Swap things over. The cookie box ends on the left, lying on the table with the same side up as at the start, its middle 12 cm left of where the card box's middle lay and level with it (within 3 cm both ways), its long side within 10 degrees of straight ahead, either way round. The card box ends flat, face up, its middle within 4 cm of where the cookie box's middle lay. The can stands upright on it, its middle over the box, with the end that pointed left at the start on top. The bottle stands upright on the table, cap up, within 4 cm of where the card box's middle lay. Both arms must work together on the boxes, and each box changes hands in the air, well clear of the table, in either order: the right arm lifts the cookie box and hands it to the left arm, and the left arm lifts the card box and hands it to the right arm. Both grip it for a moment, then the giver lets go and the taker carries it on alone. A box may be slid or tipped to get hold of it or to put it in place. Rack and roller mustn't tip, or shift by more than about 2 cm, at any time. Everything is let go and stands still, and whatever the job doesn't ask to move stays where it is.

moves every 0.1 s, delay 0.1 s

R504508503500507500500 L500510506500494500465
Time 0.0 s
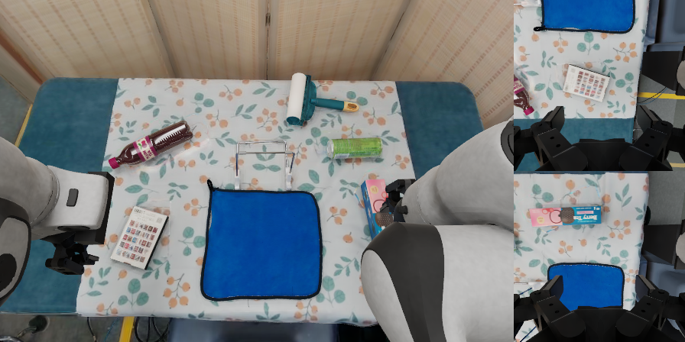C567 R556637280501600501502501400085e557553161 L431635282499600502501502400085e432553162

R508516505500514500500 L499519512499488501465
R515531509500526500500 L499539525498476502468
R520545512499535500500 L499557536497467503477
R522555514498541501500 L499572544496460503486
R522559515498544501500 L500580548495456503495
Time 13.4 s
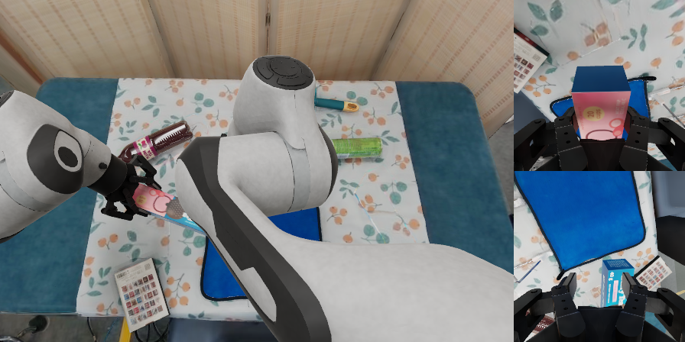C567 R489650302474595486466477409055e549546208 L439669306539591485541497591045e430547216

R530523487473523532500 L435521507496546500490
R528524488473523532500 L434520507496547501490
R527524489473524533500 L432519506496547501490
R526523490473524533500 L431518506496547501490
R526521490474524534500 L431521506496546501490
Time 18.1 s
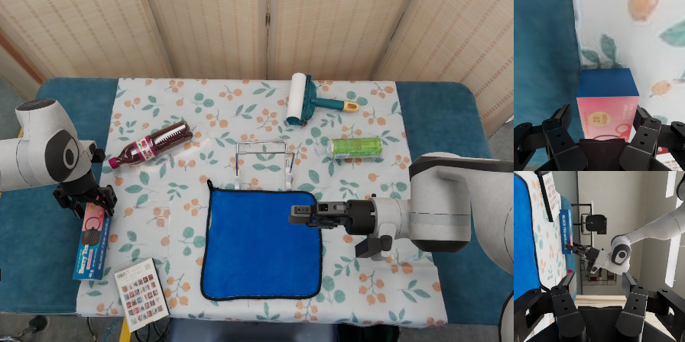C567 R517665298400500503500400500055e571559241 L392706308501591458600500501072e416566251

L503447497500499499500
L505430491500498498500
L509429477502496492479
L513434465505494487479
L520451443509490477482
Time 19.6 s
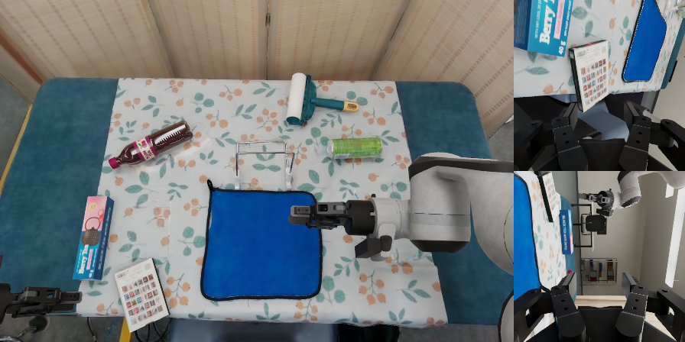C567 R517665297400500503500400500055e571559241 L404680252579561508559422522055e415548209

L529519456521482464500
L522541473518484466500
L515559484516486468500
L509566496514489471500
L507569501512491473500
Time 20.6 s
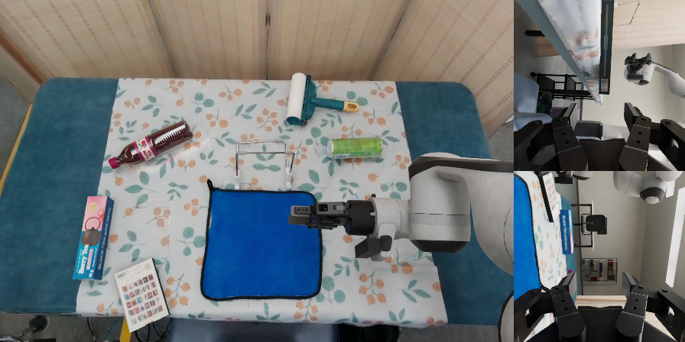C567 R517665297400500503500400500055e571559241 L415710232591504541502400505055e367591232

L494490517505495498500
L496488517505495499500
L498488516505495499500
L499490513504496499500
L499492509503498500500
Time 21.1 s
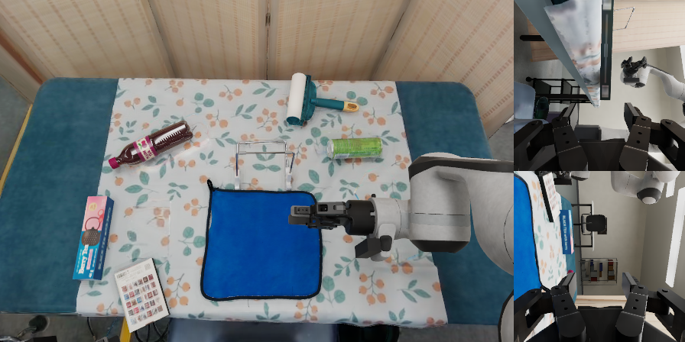C567 R517665297400500503500400500055e571559241 L414710235590501543500400502055e366594232

L499494505
L500496502
L501498500
L502499499
L503500498
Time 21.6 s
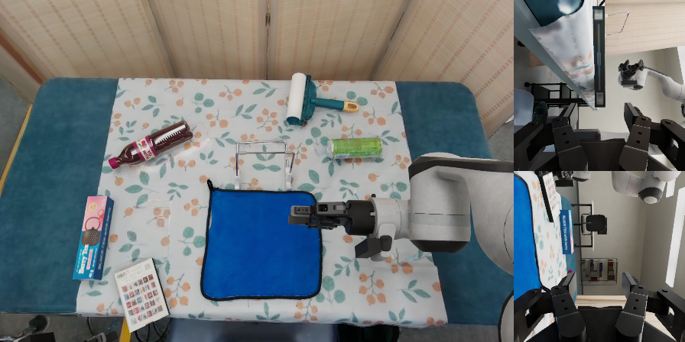C567 R517665297400500503500400500055e571559241 L413708237589500545500400499055e366592232

L503500498
L502501499
hold
hold
hold
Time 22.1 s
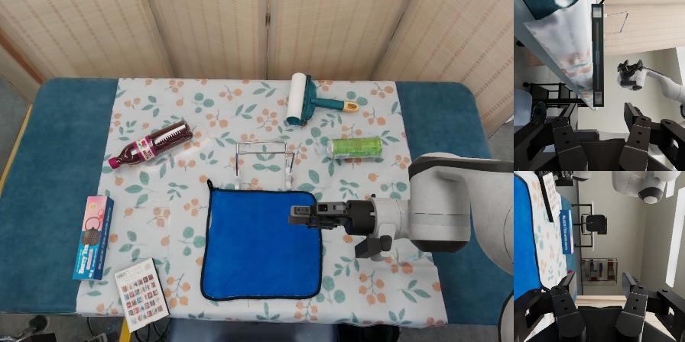C567 R517665297400500503500400500055e571559241 L414708236589500545500400500055e366592232

hold
hold
L500502499
L500502499
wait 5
L512499506500500501500
L525499513500500502500
L535498518
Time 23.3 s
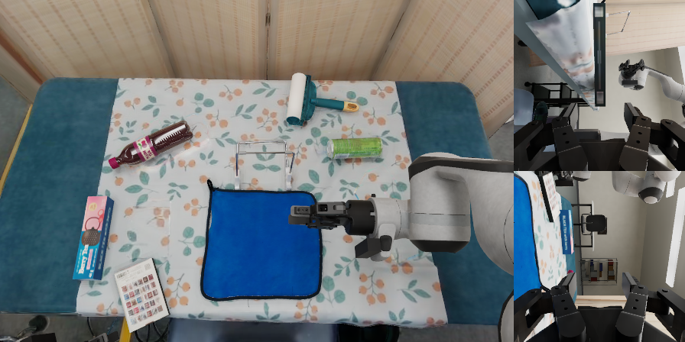C567 R517665297400500503500400500055e571559241 L414709237589500545501400500055e366592232

L542497519
L538497517
L533497514
L521498509499500501460
L511498505499500501460
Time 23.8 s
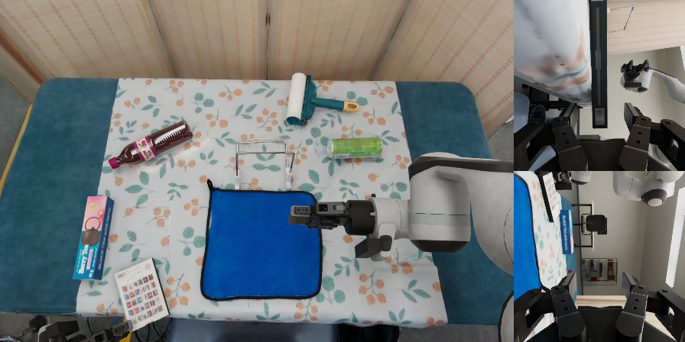C567 R517665297400500503500400500055e571559241 L427708244590501544501400500053e369590236

L503499502499500501460
L500499501500499501460
L499500501500499501465
L500500501500499501475
L500499501500500500483
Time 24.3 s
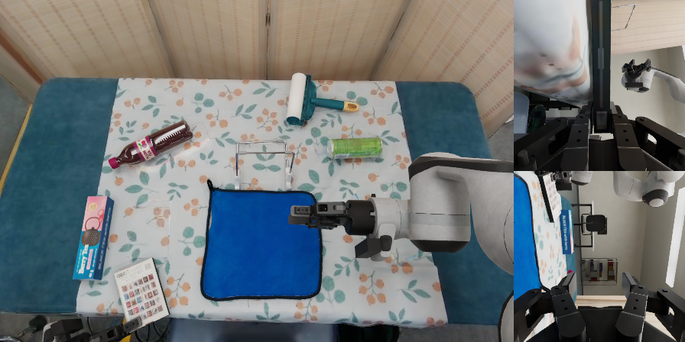C567 R517665297400500503500400500055e571559241 L429708244590502544502400500017e370589237

L500499501500500500483
L500485500500501500483
L499471500
L500447500500503499490
L500426499499505498490
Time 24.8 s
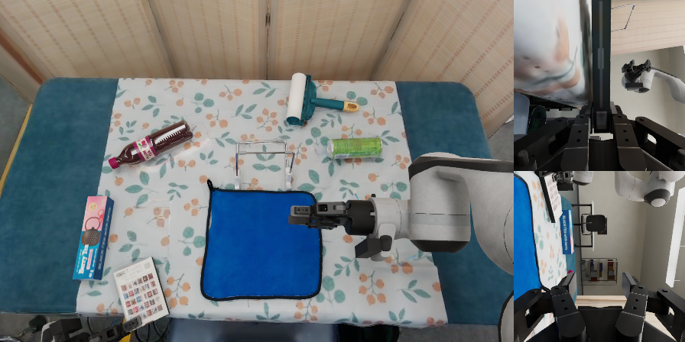C567 R517665297400500503500400500055e571559241 L429706245590503545503400500017e373585236

L508418504499508497490
L516418509499509497490
L533431519499511498490
L547443526499513498490
L562457534498515498490
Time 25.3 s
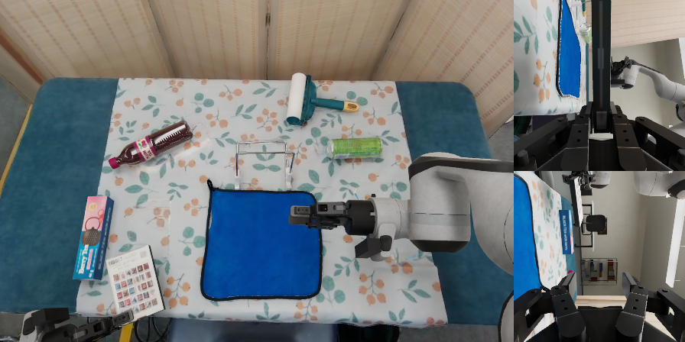C567 R517665297400500503500400500055e571559241 L434683249593501538502400499017e389565230

L570466542498516498490
L574473545498516499490
L574477545498516500490
L572480546497516500490
L570481546497516500490
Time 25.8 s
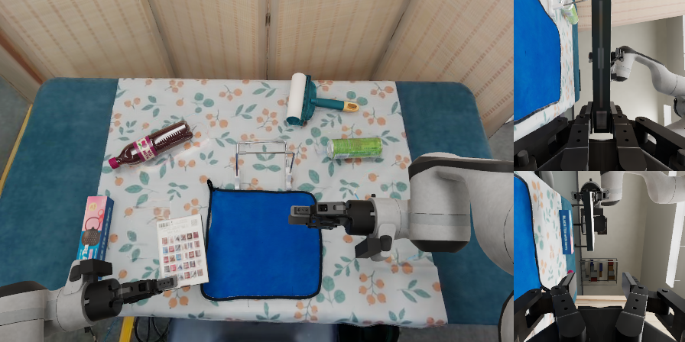C567 R517665297400500503500400500055e571559241 L460672265598499521500400498017e409555231

L562482546498514500490
L556484545498513500490
L542487538498510500490
L531490532498508500490
L517493522498505500490
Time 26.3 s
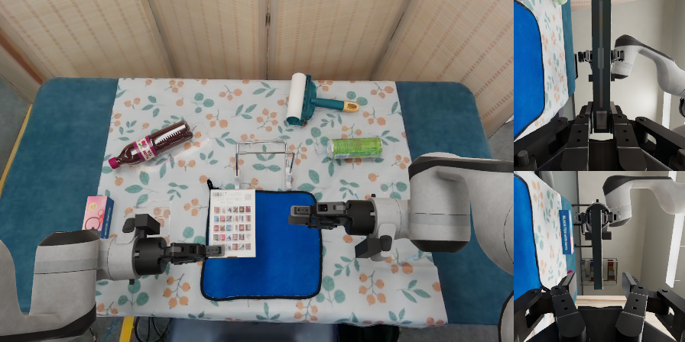C567 R517665297400500503500400500055e571559241 L482666279600501505501400498017e421554234

L507496516498502499490
L502498511
L500499510
L500499509497501499490
L500499509497501499490
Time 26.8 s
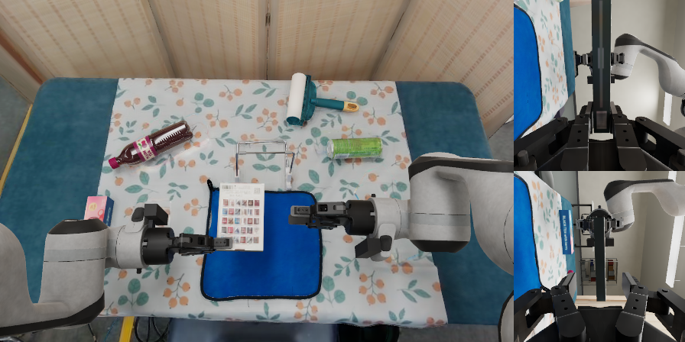C567 R517665297400500503500400500055e571559241 L485665282600501502501400498017e423554234

L500499508
L501500506
L501500503
hold
hold
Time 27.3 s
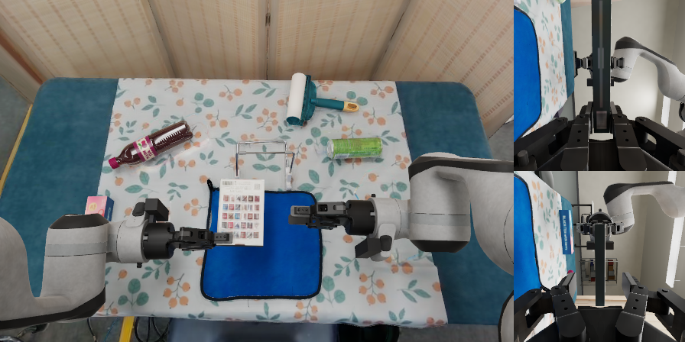C567 R517665297400500503500400500055e571559241 L485665284600501502501400500017e422554235

hold
L499498498
L499498498
L499498498
L499498498
L499498498
L499498498
L499498498
L499498498
hold
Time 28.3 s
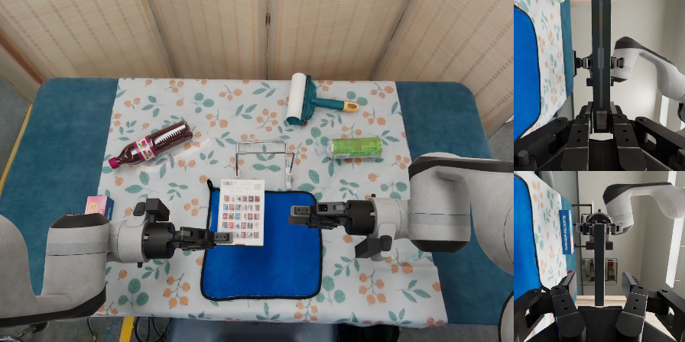C567 R517665297400500503500400500055e571559241 L485665284600500502500400501017e422555236

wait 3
R489499501500501499500
R477499502
R465499504499501499500
R456498504
R455499503
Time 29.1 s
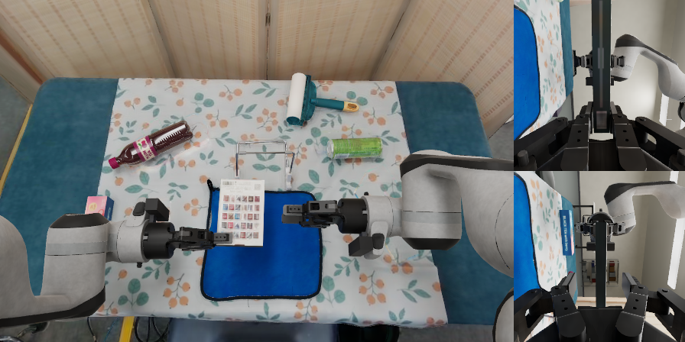C567 R511665298400501502499400500055e569559241 L485665284600500501500400501017e422555236

R459500502
R467501502
R473501503
R483501503500503501460
R491501502500503501460
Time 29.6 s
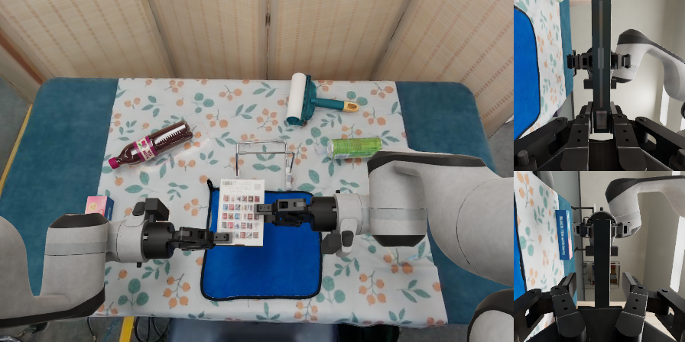C567 R497665298400502501498400500054e564558241 L485665284600500501500400500017e422554236

R497501502500503501460
R499501502500503501460
R499501502500503501467
R499501501500503501476
R500502501500502500483
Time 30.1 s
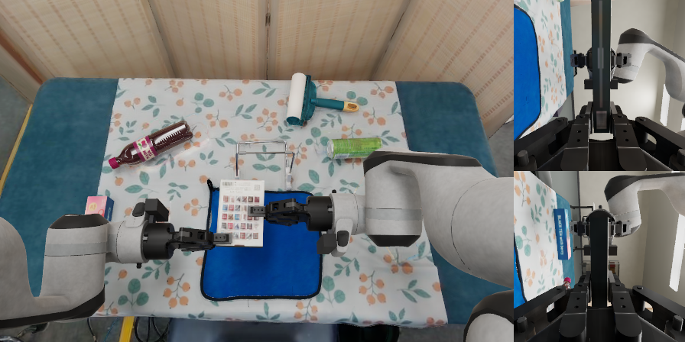C567 R496665299400501502499400501017e563558241 L485665284600501502501400501017e422554236

R500502501500502500483
R500502501500502500483
hold
hold
hold
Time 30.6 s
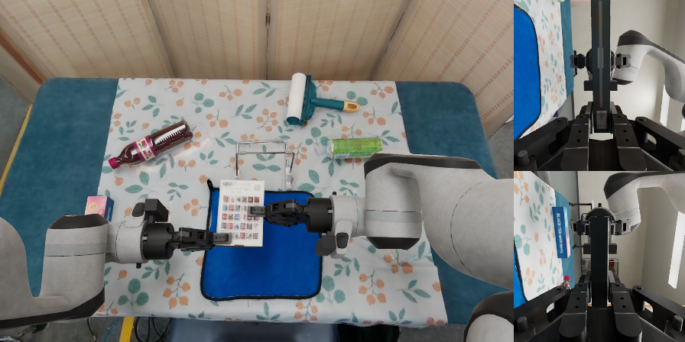C567 R495665299400501504499400501017e563558241 L485665284600501502501400501017e422554236

L501499500501500499533
L501499500501500499533
L501499500501500499533
L500501501500500500525
R514498499 L487504501500500501517
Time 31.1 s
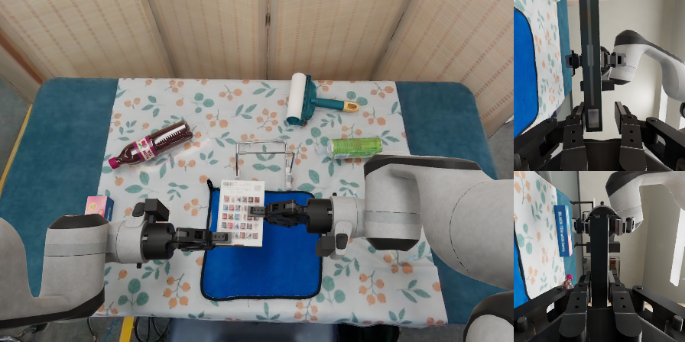C567 R496666299400502505498400501017e563558241 L485664284600499501499400500037e422554236

R528496498 L473505502499499501508
R553501498501498497490 L457505508502500503535
R574504497501497495490 L446504515504501505535
R588507499500498491490 L442505530510503511532
R593508501499498489490 L444507543515506516524
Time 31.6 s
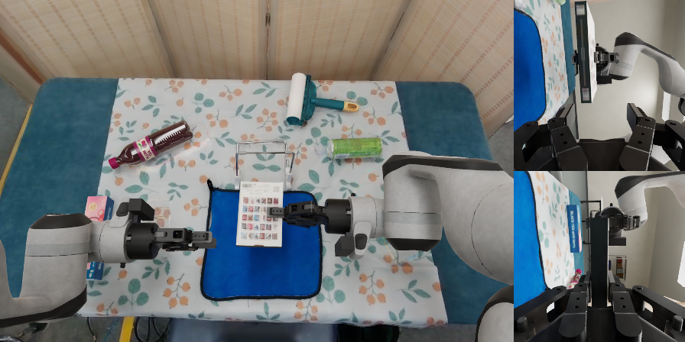C567 R509670300401509506491400501017e567558241 L475664285600502501502400497065e419554235

R592510502498498487490 L445509557522509522515
R589512503497498486490 L445513566526511527507
R587515503497498485490 L444515572528512530500
R587518504496498484490 L442516575529512531500
R588521504496498483490 L442518576529512531500
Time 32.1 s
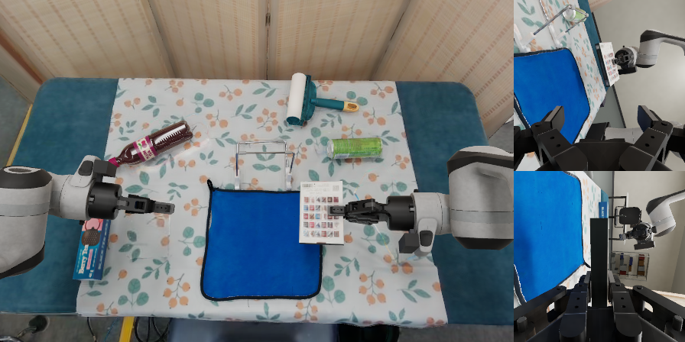C567 R544675302404527508473404500017e575558238 L454665303595530494527409468085e418554234

R590524504495498484490 L442519576529512531500
R584528503495498485490 L441521577529512531500
R577532503495498487490 L441523578529512530500
R556538502495497491490 L441524579529511530500
R538543501495497494490 L441524579528511529500
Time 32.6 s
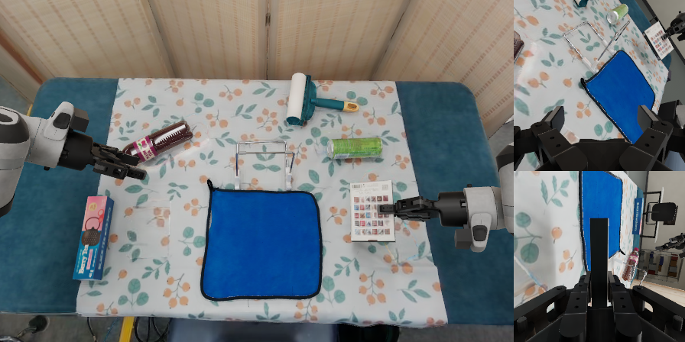C567 R574683305412546510453412502017e581561240 L432667327575566500550444434085e418555236

R520545499496496498490 L447527571526510527500
R510545498497496499490 L453529563523510524500
R506537497498496500490 L463539549520509522500
R505530498499496501490 L471548539518507520500
R504518500500497501490 L480550527514505516500
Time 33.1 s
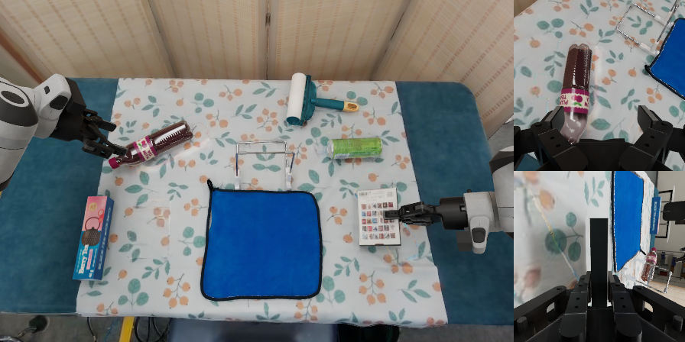C567 R580697305414551508450414505017e585568247 L416673348552584516552484416085e418558241

R504510502 L487548517510504512500
R504504502 L492535510506502508500
R503502502 L494523507504500505500
R503501501 L496513507503498503500
R502502501 L496509507503498502500
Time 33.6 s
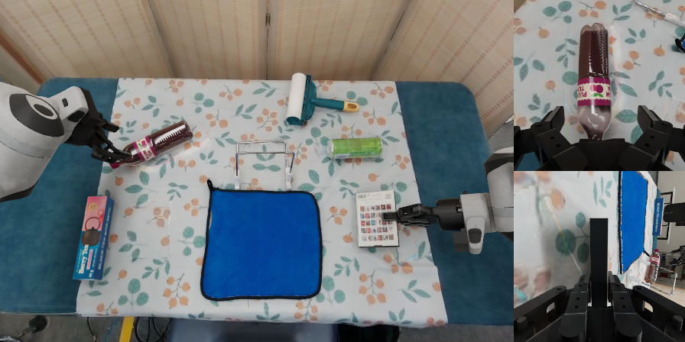C567 R580700305414551507450414505017e586571249 L412684351543588520547497412085e418562247

R502502500 L497508506503498502500
R502502499 L497508506502498501500
R502501498 L498508505
R502500497 L499507503
R501500497 L499505503
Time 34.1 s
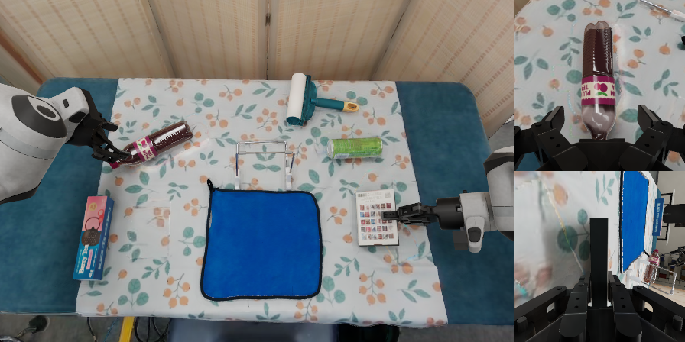C567 R581700306414550507450414503017e587571249 L411685352541588522548499413085e418562247

R501500497 L500502502
R500500497
R500500498 L500498502
R499500498 L500498502
R499500498 L500498502
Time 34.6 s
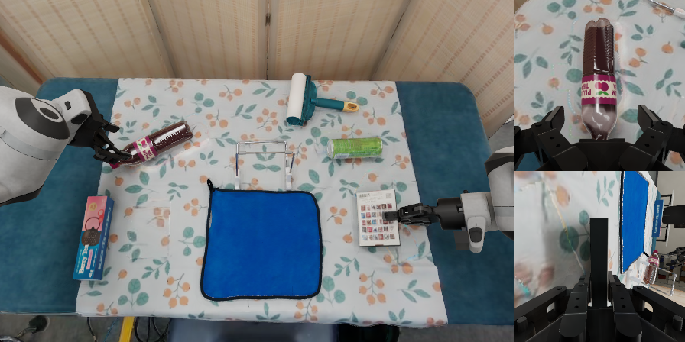C567 R581700306414550507450413503017e587572250 L411686353541588523549500413085e418563248

L500498502
hold
hold
hold
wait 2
R500499500499500500533
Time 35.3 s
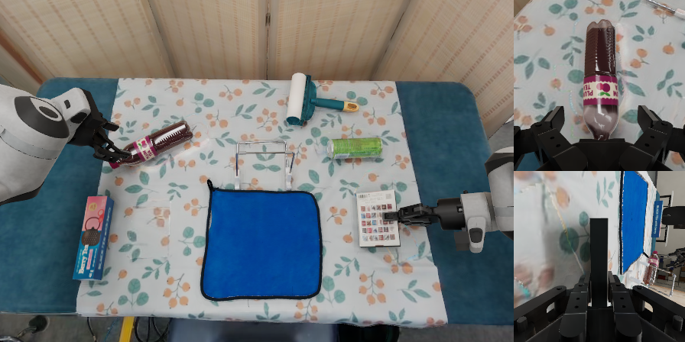C567 R581700305413550506450413503017e587572250 L411686353541588523549500413085e418563248

R500499500499500500533
R508502499499500500533
R517503499500500500524
R528502500501501500515
R537500500501501500506
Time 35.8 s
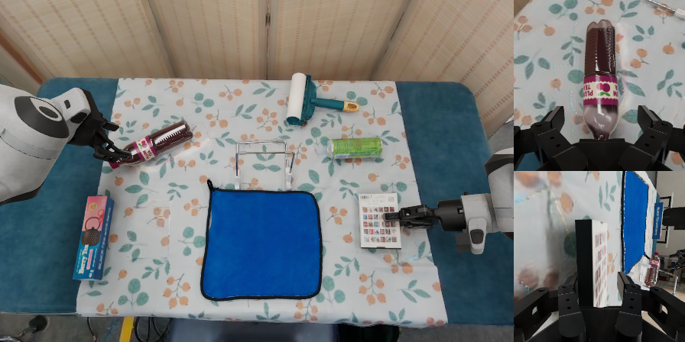C567 R583701304414550505450413504047e588573250 L411686353541588523549500413085e418563248

R540497501
R540495501502499500500
R530485503503495497500
R521477504504492494500
R511459506505485490500
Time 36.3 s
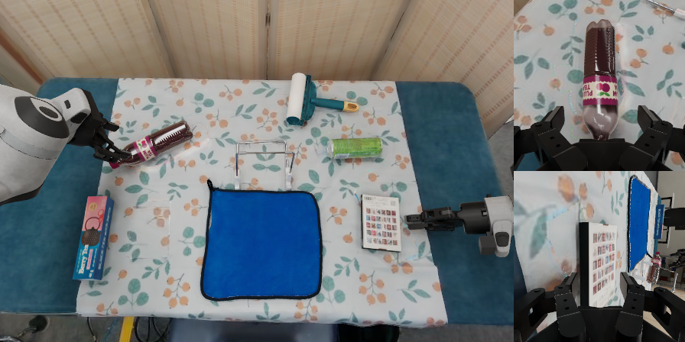C567 R595700302414551504449414504050e592574249 L411686353541588523549500413085e418563248

R505442506507479486500
R498436511509474482500
R492436516510472479500
R482449524511469476535
R476464531511467475535
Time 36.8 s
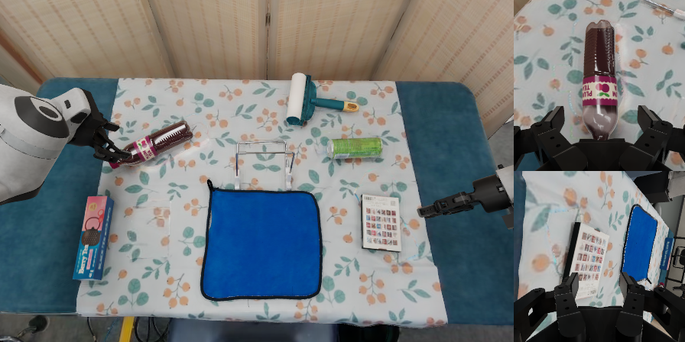C567 R597684305426565484437424481051e584567245 L412686353541588523549500413085e418563248

R470483540512465473533
R466497547513464473523
R464505552513463473514
R464509555513463473506
R465509556513463474500
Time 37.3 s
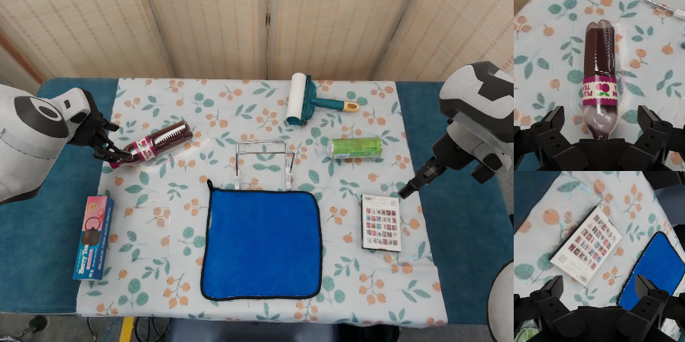C567 R585679318463587466435450443085e570561244 L411686353541588523549500413085e417563248

R466509558513463474500
R466509560513464475500
R466511561513464475500
R465512562513464476500
R463512563512463476500
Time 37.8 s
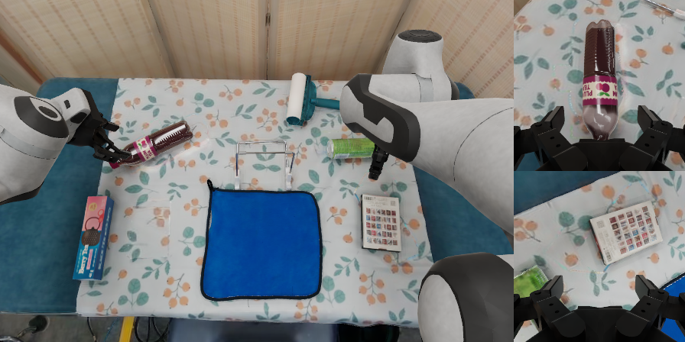C567 R572682335511595472460479411085e557563248 L411686353541588523549500413085e417563248

R464511560511466479500
R465509557511468481500
R473507547509475485500
R480505539508481489500
R488502528506488494500
